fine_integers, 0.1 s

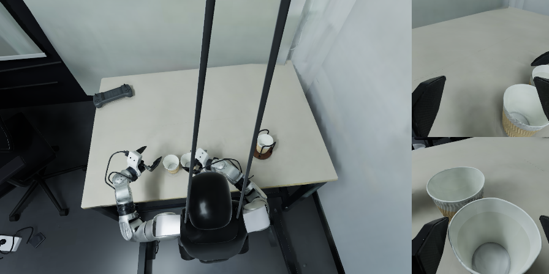R 307 77 81, 45 83 -33, 88 -48 -1, 82. L 317 221 160, 76 -62 -20, -63 -77 1, 82. Camera -131 16 1049, 49 -2 -87, -8 -100 -2
30703,7727,8150,-18646,-10912,-13185,8160,31661,22068,15953,20254,-7161,16448,8153

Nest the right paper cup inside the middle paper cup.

30644,7733,8151,-18625,-10915,-13173,6846,31647,22041,15947,20233,-7166,16445,8200
